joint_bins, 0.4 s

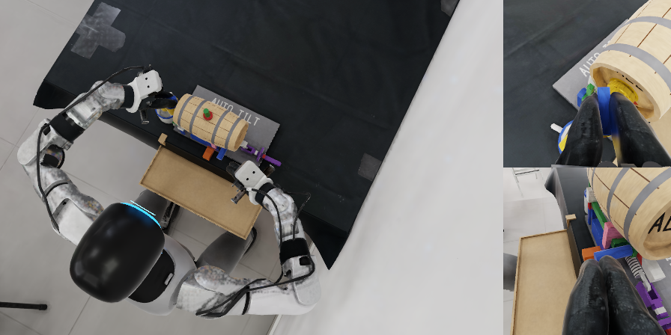R joints -46 -69 59 -11 55 3 33, 260 -37 116, 19 89 -42, 98 -21 0, 0. L joints -29 65 -12 -4 -49 43 -36, 331 168 139, 52 -60 -61, -71 -70 9, 9. Camera 101 -177 1220, 16 9 -98, 49 -87 0

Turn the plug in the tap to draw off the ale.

128 128 128 128 128 128 128 0 97 121 99 188 163 66 52 0
